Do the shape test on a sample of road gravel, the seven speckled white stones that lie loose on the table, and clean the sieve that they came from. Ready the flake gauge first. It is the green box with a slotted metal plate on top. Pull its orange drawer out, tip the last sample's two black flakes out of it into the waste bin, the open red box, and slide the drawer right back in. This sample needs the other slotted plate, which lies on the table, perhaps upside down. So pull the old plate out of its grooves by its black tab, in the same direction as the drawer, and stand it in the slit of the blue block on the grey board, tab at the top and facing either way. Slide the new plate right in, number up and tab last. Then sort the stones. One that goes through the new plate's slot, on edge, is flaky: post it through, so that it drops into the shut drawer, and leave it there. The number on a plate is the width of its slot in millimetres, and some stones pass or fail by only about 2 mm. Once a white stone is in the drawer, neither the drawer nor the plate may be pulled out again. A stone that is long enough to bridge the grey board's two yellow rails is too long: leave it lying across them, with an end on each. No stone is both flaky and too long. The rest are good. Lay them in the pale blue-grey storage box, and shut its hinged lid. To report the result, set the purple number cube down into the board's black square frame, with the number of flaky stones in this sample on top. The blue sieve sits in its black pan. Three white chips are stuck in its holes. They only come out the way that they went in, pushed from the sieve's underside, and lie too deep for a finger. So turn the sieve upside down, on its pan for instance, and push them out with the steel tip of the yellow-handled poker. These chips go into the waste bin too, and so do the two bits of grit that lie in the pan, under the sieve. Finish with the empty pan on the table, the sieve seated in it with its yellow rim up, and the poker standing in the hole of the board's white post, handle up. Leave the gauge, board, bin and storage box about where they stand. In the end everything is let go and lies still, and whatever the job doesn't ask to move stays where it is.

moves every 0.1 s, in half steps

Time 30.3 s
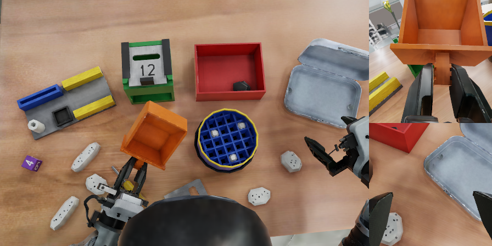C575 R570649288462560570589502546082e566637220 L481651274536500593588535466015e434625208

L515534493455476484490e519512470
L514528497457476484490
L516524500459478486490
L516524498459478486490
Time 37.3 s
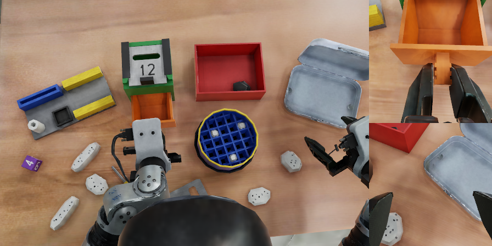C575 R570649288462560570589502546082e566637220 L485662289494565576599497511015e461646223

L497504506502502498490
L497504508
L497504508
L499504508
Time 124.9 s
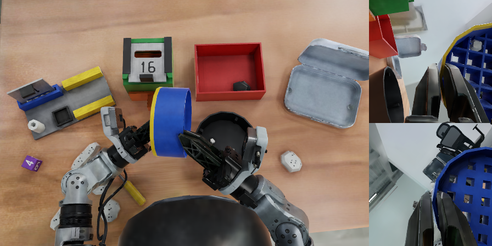C575 R499615277423469556513579560005e553640210 L495641292577471557485405472006e454643225

hold
hold
L500498500500500500519
L500498500500500500519
R504500498503498494496 L491502493500500500515
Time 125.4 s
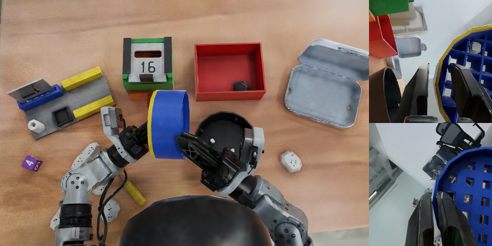C575 R498616276422471555513579560005e553640211 L495641292577471557485405472022e454643224

R510498497509496491496 L481506486
R511498495511494489496 L475508484
R511494493511494489496 L473506483502500500500
R511494493511494489496 L474508481504500502500
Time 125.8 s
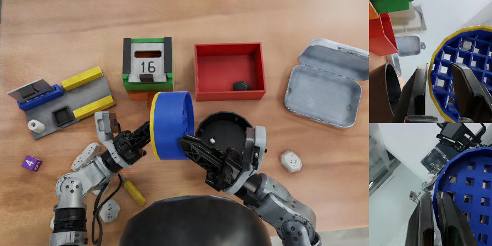C575 R499618275418475551516575564005e557639212 L491642289577470557484405472024e452643222

R511496493511494487496 L470512479
R511496493513492489496 L470512479504500504500
R511496493513492489496 L472510481
R511496495511492489496 L474508477505502509500
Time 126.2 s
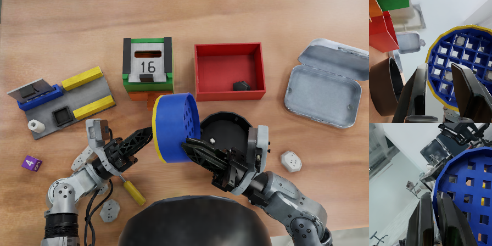C575 R500619274413479545519570569005e561638214 L487643286577470556485406470024e449641220

R510498497509494489496 L474504475509502511500
R510496497511494491496 L474502473513502513500
R513496495511494491496 L474500475513502513500
R512498497511494489496e531486513 L474500475513502513500
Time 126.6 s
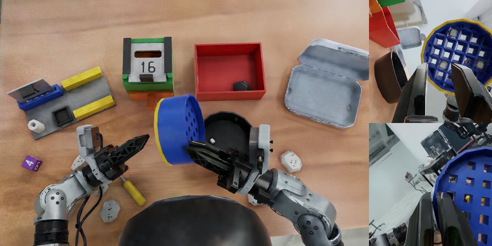C575 R501620272410483540520565573005e565637216 L483643281580471552489407464024e446639218

R510498499509496491496e527486511 L478500480511500511500
R510494499511494493496 L478498482511500511500
R512496499511494493496 L474498481513500513500
R514502501511492487496 L470498479514500517500
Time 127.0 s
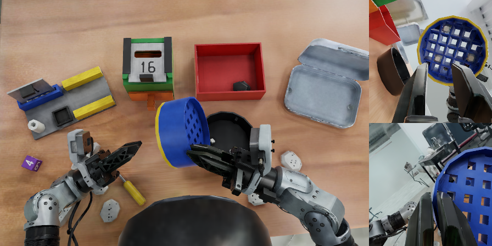C575 R502621271407488534520560577005e569635218 L480643277583472549494409458024e443637215

R516504504511494487496 L470498477514498517500
R514502503511494487496 L474498481513498515500
R516504504511494487496 L471496485513498515500
R518506504513494485496 L469496485514498517500
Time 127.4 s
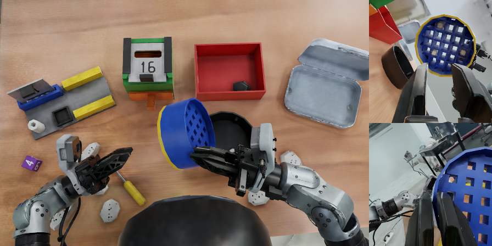C575 R504622270404493527519555581005e572633220 L476642274585475547501412452024e441635212

R518508506514492483496 L465496483514496519500
R518508506514492483496 L465494485514496519500
R520510506514492481496 L465492489514496519500
R522510506516492481496 L463492490516494522500
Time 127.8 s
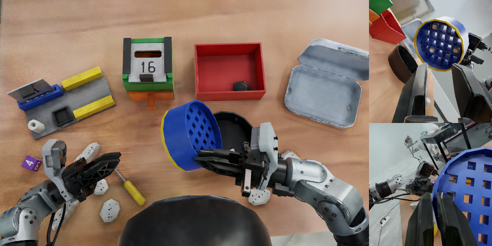C575 R506624269402502519518548586004e575630223 L471641271586479546509417445024e439632210

R523510508516492481496 L463494490516494522500
R519508510513494485496 L467494493512494519500
R521508510514494483496 L466494495512494519500
R521510510516492481496 L464492495512492521500
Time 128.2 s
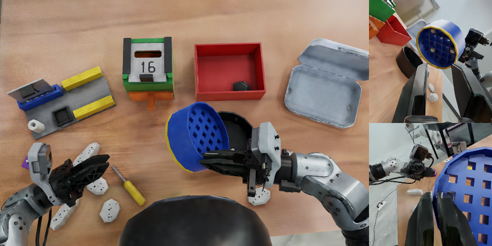C575 R508627268401511513516541590004e578627225 L467640269587484547518422440024e437629208

R523512510518490478496 L462490494512492523500
R519508512516494483496 L470492495510494519500
R519508512516494483496 L470490497510494519500
R519510512516492481496 L466490497510492521500
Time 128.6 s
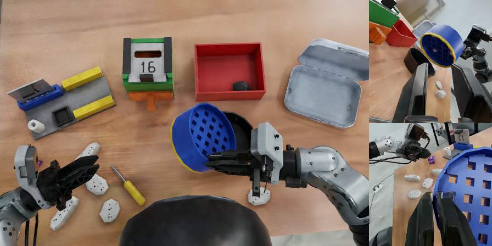C575 R510630268402521506513533593004e580624228 L463638269586489549527428436024e436627206

R523514512518490478496 L460488494512492523500
R519508512513494485496 L470492497508494517500
R519508512514496483496 L472490497508494519526
R519510512516494479496 L468490495508494521526
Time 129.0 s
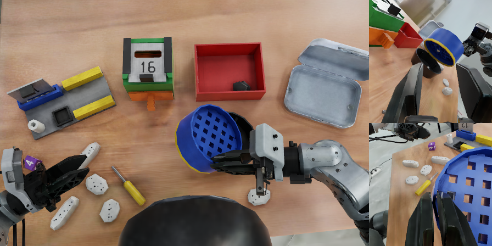C575 R513633267405531501510527596004e582622230 L458636268586494551535434434041e435624204

R521512512518490476496 L465486493510492525516
R521514512518490476496 L467484493510494523500
R521514512518490476496 L469482491510494523500
R521514514518492478496 L469482493510496523500e489468487
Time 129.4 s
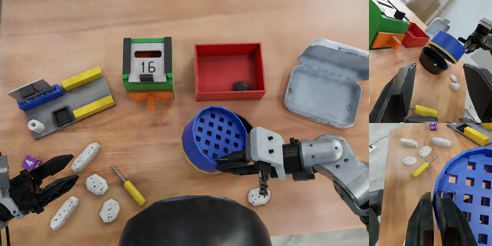C575 R516637267411544496505519598004e583618232 L454634266585501553544441432050e434621202

R515506513516496483496 L474486494506496517500e491470489
R513506513514496483496 L478484496507496515500
R513506513516496483496 L478484496507494513500
R515508513516494481496 L476484496507496515500
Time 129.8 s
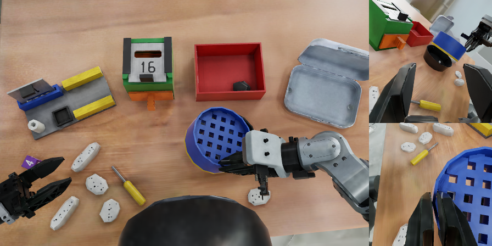C575 R517640267415553494502515599004e584616234 L451632265584505554548447431050e433618200

R515508511514496481496 L478484496507496515500
R511502513513496485496 L480488496505498513500
R511504513511498487496 L482490496503496512500
R511504515513498487496 L482490496503498512500
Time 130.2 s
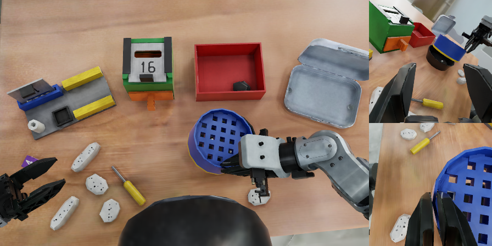C575 R518642266420560492499511599004e584614236 L450630264583508555551451430050e433616199

R513504515513498485496 L482492496503496514500e495474493
R513502515513498485496 L484492496503498512500e495474493
R511502515513498487496 L484490498503496510500
R511502515513498489496 L486488501505496509500
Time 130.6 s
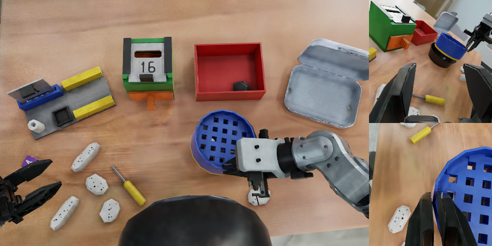C575 R520644266425566491496509600004e585613237 L448629263582511556554453430050e432613198

R509500515511498491496 L486490499503496508500
R508498517511500491496 L488492499503498508500
R508498517513500491496 L488492499501498508500
R510500517513500489496 L488494499501498508500
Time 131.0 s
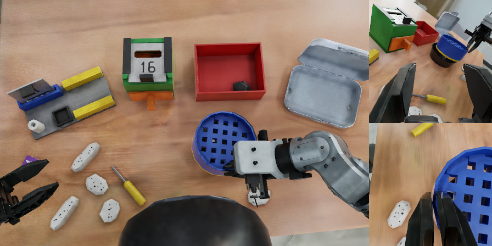C575 R520645265429570490494507600004e585612238 L448628263582512556555456429050e432612197

R510500517513500489496 L488494499501498508500
R508500519513500489496 L488494499501498506500
R508500519513500489496 L488496499501498508500e496480498
R508500519513500489496 L488496499501498508500e496478498
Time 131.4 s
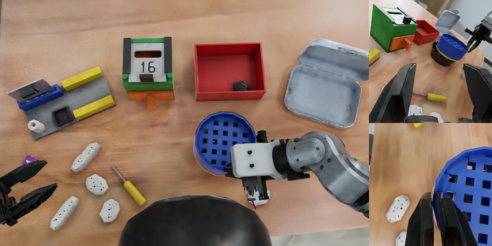C575 R521646265433574490491505599004e584611239 L447628262582514556556457429050e432611197

R510500519513500489496 L486494501501496506500
R510500519513500491496 L486494501501496506500
R508496521513500493496 L488496501501496506500
R506494521510502497496e504484504 L490496501501496506500
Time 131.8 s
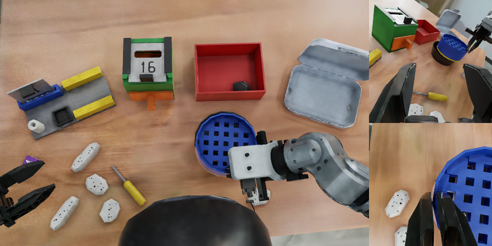C575 R522648265437577490489504599004e584610240 L447627262582514556556458429050e432609197

R504490520510504499496e504484504 L490496501
R504490518508504501496 L490498501
R500488520508504503496 L490498501
R502490520508504501496 L492500501
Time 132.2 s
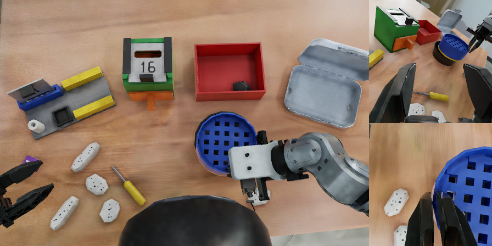C575 R522647265437577491490503599004e585609241 L446627262581515557558459429050e432609197

R502492518508504501496 L496500502
R501494512
R501496506
hold
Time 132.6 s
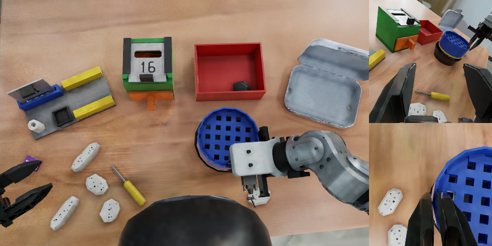C575 R522646267437577494491500600004e585608241 L446627262580516558558459430050e432609197

hold
hold
hold
R502504500
R502508502
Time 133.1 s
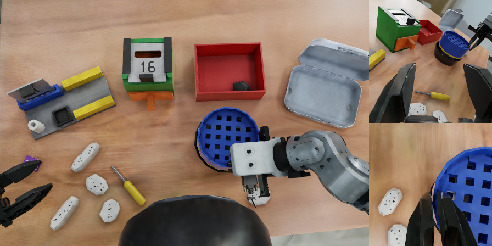C575 R522647267437577494491500600004e585608240 L445627262580516558558459430050e432609197

R504512504
R503514506
R502512504
R500508500
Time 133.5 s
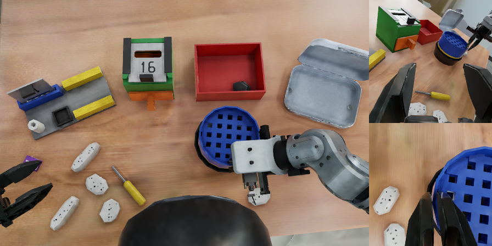C575 R523648268437577495492500600004e585609240 L445627262580516558558459430050e432609197

hold
hold
hold
hold
R498502498
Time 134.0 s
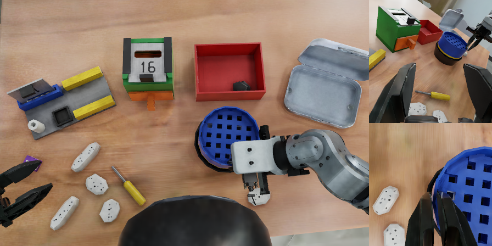C575 R523649268437577495491499600004e585609240 L445627262580516558558459430050e432609197

R498504500
R500508500
R500510502
R500512502
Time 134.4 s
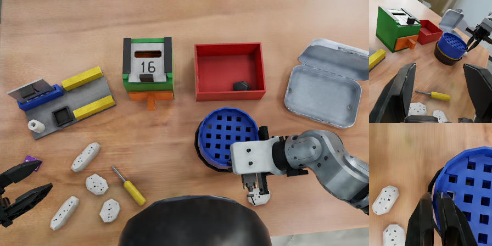C575 R523650268437577494491500600004e585610240 L445627262580516558558459430050e432609197

R500514500
R500510500
R500504502
hold
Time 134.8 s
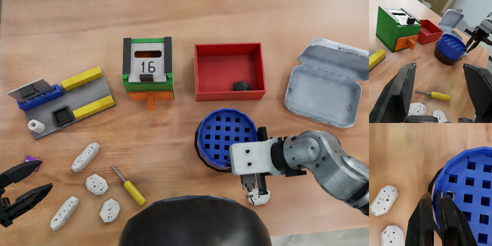C575 R523651268437577494490500600004e584611240 L445627262580516558558459430050e432609197

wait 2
R500502500500502500520
R500502500500502500520
R504488500500502500515
R508474499
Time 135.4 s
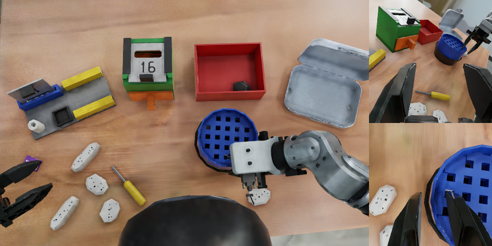C575 R523651269437577496492499600023e585610240 L445627262580516558558459430050e432609197

R512452499
R514440497
R508456497498500500508
R502476496500500502508
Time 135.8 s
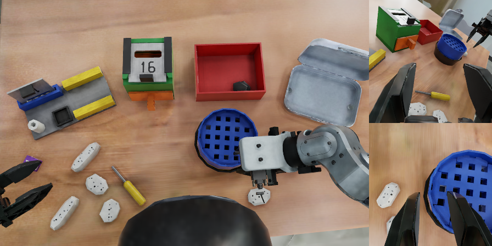C575 R525643269437578496492499600028e586605239 L445627262580516558558459430050e432609197

R498492496498498502505
R500496498
hold
hold
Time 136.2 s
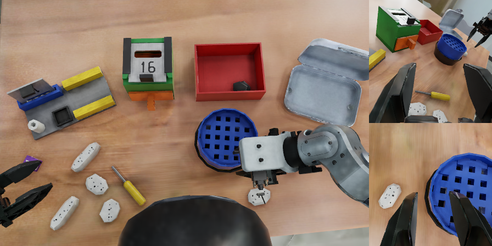C575 R525642269437577495491499600031e586605239 L445627262580516558558459430050e432609197

hold
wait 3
R498500502502500500500e500502502
R489500509506498505500e495508508
R474500520511492509500e490520517
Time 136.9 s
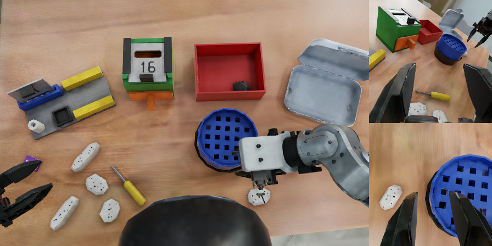C575 R524642269435576495490499599031e585606240 L445627262580516558558459430050e432609197

R457498532519486514500e481532530
R440500538523480516500e472538542
R426502535527472515500e461540551
R411506530531462513500e448540561
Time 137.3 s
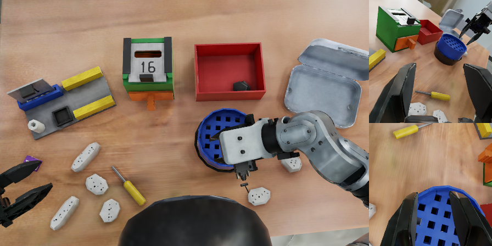C575 R512641275428569496478483596031e580612248 L445627262580516558558459430050e432609197

R396508518535454509500e435536568
R385512503540444504500e423526573
R379518484546434498500e411514574
R379526466555426491500e399502571
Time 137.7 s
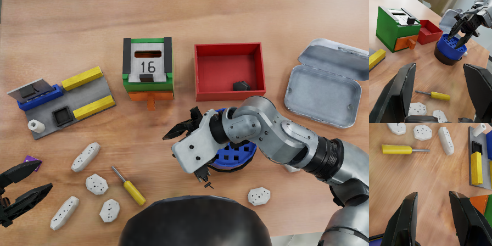C575 R491642275428568487448460575031e565616260 L445627262580516558558459430050e432609197

R384534451562418484500e389488564
R399544442569414476500e384476555
R415554440575410471500e382466541
R439562448579410467500e385458527
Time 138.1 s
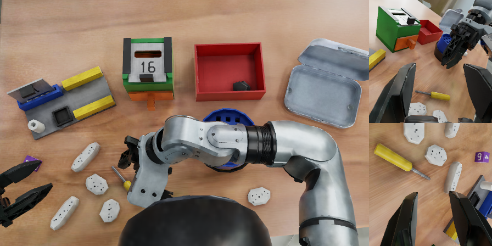C575 R473648266446583484416449518031e545612270 L445627262580516558558459430050e432609197

R458562460582412466500e390456514
R476560476582418464500e400456500
R486554495580426465500e412460492
R495546512573436469500e427464485
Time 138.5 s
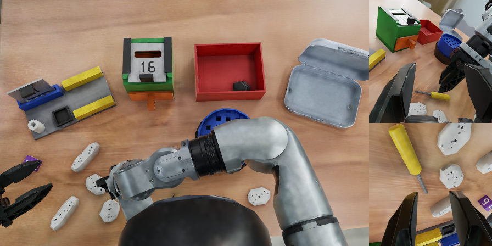C575 R468658261468594506415474455031e528605270 L445627262580516558558459430050e432609197

R498534520561446474500e441470484
R500522520548460480500e457478486
R498510516531474487500e473486489
R497504508516486496500e486494495
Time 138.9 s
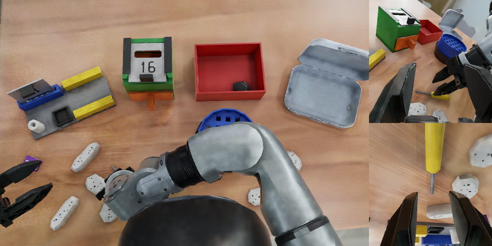C575 R469662264476594523426497433031e521601268 L445627262580516558558459430050e432609197

R496498504508494499500
R494496501
R494496501
R494496499
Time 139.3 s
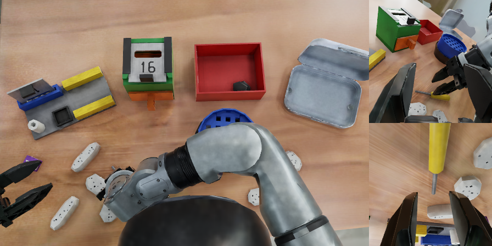C575 R469662264476594524427499432031e520601268 L445627262580516558558459430050e432609197

R494496499
R494496499
R496498502
hold
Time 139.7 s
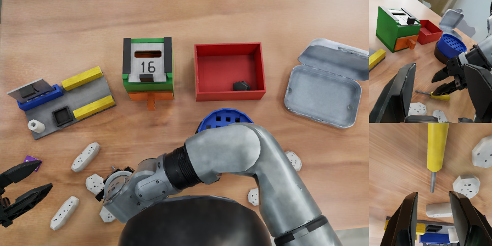C575 R468662264475594525427499432031e520601268 L445627262580516558558459430050e432609197

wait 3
R498504500
R498510500
R500514502
R500518502498502500500
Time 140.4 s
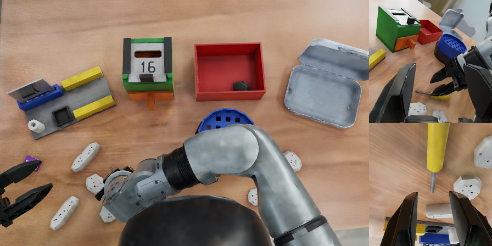C575 R468663264475593526427500432031e520601267 L445627262580516558558459430050e432609197

R500518502
R500514500
R500514500
R500516500
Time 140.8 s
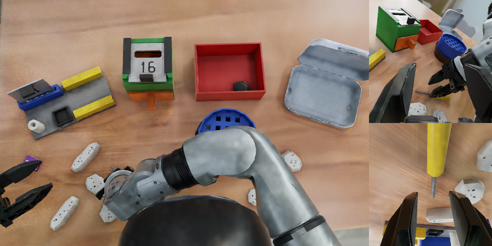C575 R467665265475593526427499432031e519602267 L445627262580516558558459430050e432609197

R500520500
R502514500
R502514500
R502514500
